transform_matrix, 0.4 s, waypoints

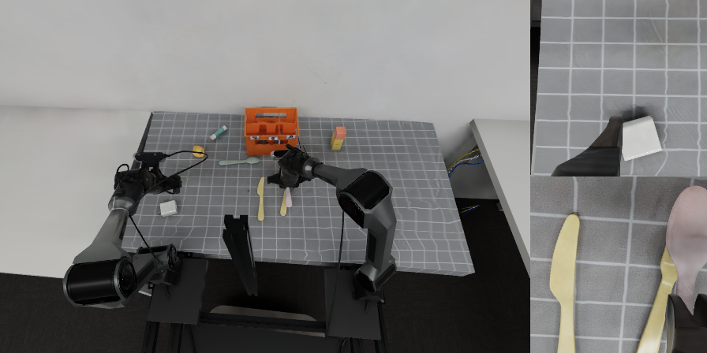R 301 -60 50, 15 1 -99, 11 -99 1, 12. L 228 334 139, 42 2 -91, 5 -100 0, 77. Camera -165 -7 941, 49 3 -87, 7 -100 1
right matrix: 0.982 0.113 0.148 0.301 0.113 -0.994 0.010 -0.060 0.149 0.007 -0.989 0.050; gripper: 0.012
left matrix: 0.908 0.053 0.416 0.228 0.048 -0.999 0.021 0.334 0.416 0.001 -0.909 0.139; gripper: 0.077

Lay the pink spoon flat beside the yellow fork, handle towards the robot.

right matrix: 0.984 0.066 0.167 0.273 0.065 -0.998 0.006 -0.104 0.167 0.005 -0.986 0.050; gripper: 0.000
left matrix: 0.908 0.055 0.415 0.228 0.050 -0.998 0.023 0.334 0.415 0.000 -0.910 0.139; gripper: 0.078
